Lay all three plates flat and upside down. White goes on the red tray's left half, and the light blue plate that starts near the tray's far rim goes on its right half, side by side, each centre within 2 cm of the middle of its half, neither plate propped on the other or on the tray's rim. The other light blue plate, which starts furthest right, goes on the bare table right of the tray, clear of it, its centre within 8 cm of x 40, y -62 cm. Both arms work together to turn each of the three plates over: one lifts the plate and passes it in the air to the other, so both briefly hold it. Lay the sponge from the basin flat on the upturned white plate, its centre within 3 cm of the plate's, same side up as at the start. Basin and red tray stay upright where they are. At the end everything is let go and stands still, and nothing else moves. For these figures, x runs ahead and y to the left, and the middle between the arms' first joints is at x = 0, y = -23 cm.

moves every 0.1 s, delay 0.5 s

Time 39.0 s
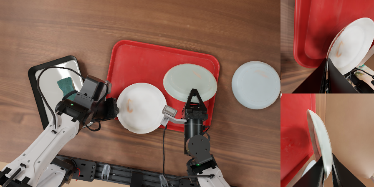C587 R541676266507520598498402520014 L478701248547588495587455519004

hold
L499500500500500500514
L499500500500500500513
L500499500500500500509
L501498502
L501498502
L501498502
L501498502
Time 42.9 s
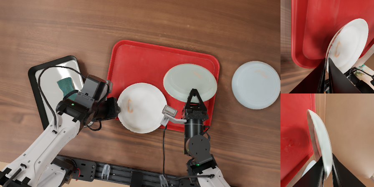C587 R541676266507520598498402520014 L479701248547588495587455518007

L500500500500500500495
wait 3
L500500500500500500505
hold
hold
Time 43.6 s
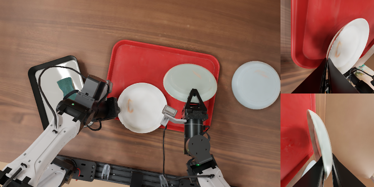C587 R541676266507520598498402520014 L479701248547588495587455518004

hold
L500500500500500500514
L500500500500500500509
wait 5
L500501500
L501502500
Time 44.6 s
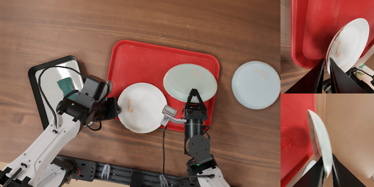C587 R541676266507520598498402520014 L479701248547588495587455518013

L501502499
L501503499
L501502500
L500502500
L500502501501499500495
L500502501501499500495
L500502500
L499502498
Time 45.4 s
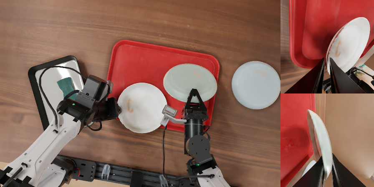C587 R541676266507520598498402520014 L479701248546588495588455518013

L498502498
L499502499
hold
hold
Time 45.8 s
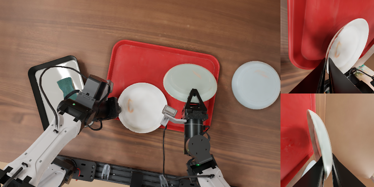C587 R541676266507520598498402520014 L480701249547588496587455518008

hold
L499500500500500501495
L499500500500500501495
L499500500500500501495
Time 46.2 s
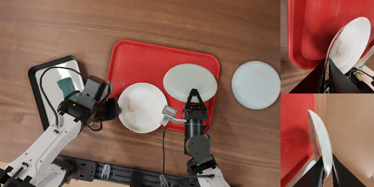C587 R541676266507520598498402520014 L480701248547588495587455519008

L499500500500500501495
L499500500500500500495
L499500500500500500504
hold
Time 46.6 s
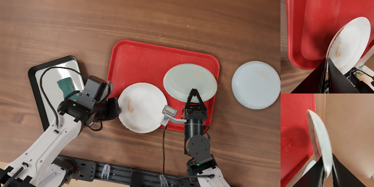C587 R541676266507520598498402520014 L480701248547588495587455518005

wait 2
L498493501
L496485502
L488480507
L482477514503501499500
L482477520505501498500
L485477522507503497500
L494480519508503496500
L500484515508503495500
L504486511507503496500
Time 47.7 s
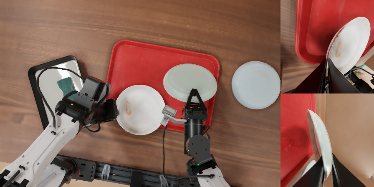C587 R541676266507520598498402520014 L476699246544589491588458521005

L504487510506502496500
L504487510505502496500
L504487510505501496500
L504489509504501496500
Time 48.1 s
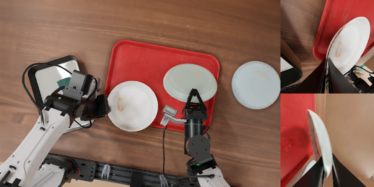C587 R541676266507520598498402520014 L471697249543590492589459522005

L504492505502501497500
L503496502
L502498500
hold
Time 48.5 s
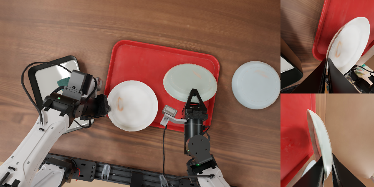C587 R541676266507520598498402520014 L471695251544590494589458519005

hold
hold
hold
R499503501499499500490 L493493504
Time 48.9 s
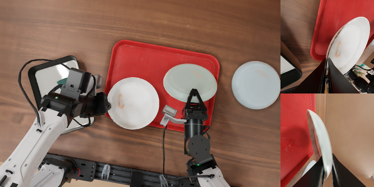C587 R541676266507520598498402520014 L472693252546589495588456517005

R499506502499498501490 L486486507
R499506502 L482478514503499498500
R498508501498498501490 L483474517505500496500
R497512497494494502514 L495474519507498490500
R497514494492491504505 L507475521510497486500
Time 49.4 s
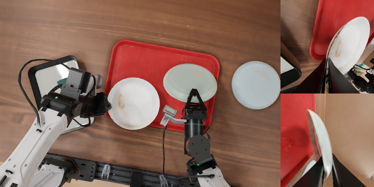C587 R541676266507520598498402520014 L471693252546589494588456518005

R496516489490492505509 L520481516510496483500
R494519485489493505500 L527485515510494481500
R495524482487495504510 L531491508506492480500
R498527481486497503507 L532498500500492480500
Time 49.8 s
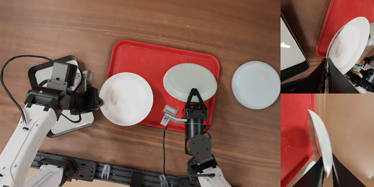C587 R541676266505521598498402521015 L466686256548588496586454521005

R499528481486499502510 L533500497498492480500
R500528482486500502507 L533500497498492480500
R500527483486500502511 L532500496498492480500
R498525484486499502508 L531501496497492480500
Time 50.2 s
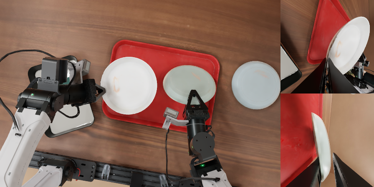C587 R541680264499531595499405531026 L470679265562577514576437515005

R497522486487499502510 L530503496495492481500
R497519489489499502506 L529505497494492481500
R496512490491500503507 L528510499493492482500
R496508489492500503505 L526517499491491483500
